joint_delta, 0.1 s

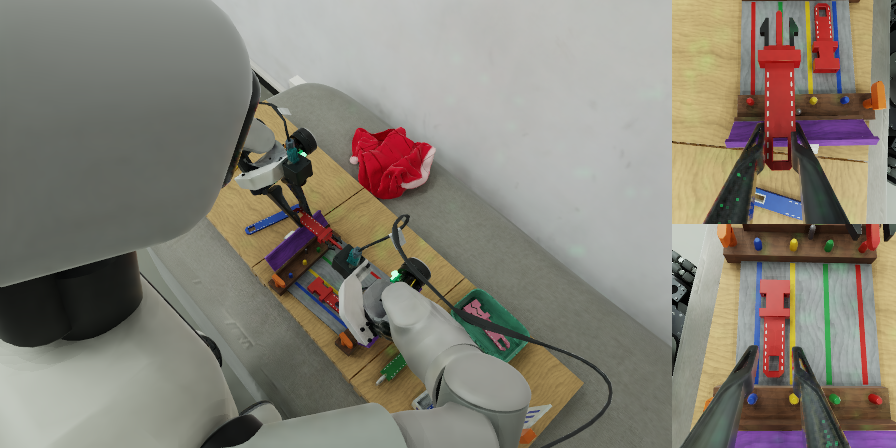R joints -70 -34 109 7 56 21 7, 251 -25 92, 0 69 -72, 100 1 0, 24. L joints -85 38 -127 19 -57 -35 -13, 295 109 122, 1 -66 -75, -100 -1 0, 17. Camera 22 -224 755, 40 38 -84, 69 -73 0

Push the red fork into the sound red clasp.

R520523506541486507478500 L500500500500500500500483
